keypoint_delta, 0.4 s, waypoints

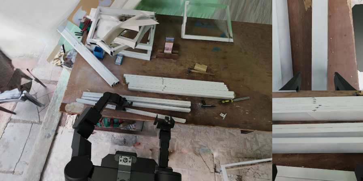R 228 1199 373, 10 35 93, 99 3 -11, 99. L -62 1245 456, 42 91 -7, -19 1 -98, 41. Camera 1297, 2 90 44, 100 -2 0

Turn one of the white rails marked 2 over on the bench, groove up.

L507516498501500503499500495
